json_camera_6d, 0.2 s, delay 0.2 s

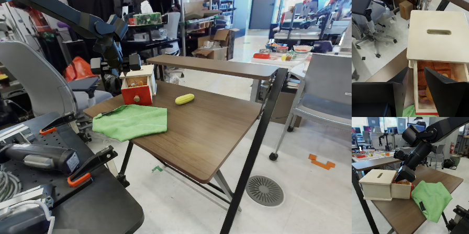R -234 -182 744, -3 33 95, 99 -12 7, 27. Camera 341, -8 -85 -52
{"arm": {"position": [-0.234, -0.182, 0.744], "rotation": [-0.133, -0.938, 0.320, 0.991, -0.117, 0.067], "gripper": 0.027}}

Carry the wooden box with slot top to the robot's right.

{"arm": {"position": [-0.233, -0.164, 0.766], "rotation": [-0.135, -0.934, 0.330, 0.991, -0.118, 0.070], "gripper": 0.024}}
